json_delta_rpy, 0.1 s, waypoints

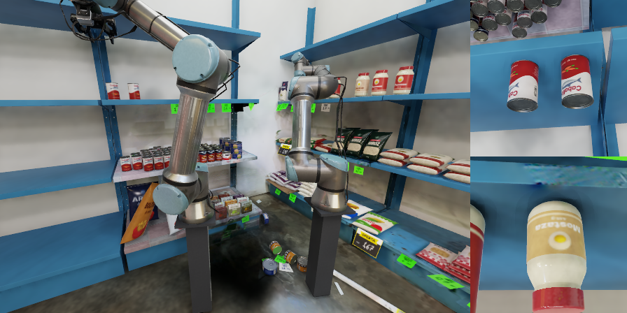R 746 -616 945, 38 -79 -48, 90 43 1, 73. L 199 656 1051, 84 14 -53, -17 99 0, 66. Camera -771 231 794, 96 -12 -26, -13 -99 -1

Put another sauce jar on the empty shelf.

{"right": {"position": {"x": 16.0, "y": -32.3, "z": -20.0}, "rotation": {"roll": 0.0, "pitch": -0.2, "yaw": 0.6}}, "left": {"position": {"x": 0.1, "y": 0.0, "z": -0.1}, "rotation": {"roll": 0.0, "pitch": 0.2, "yaw": 0.2}}}
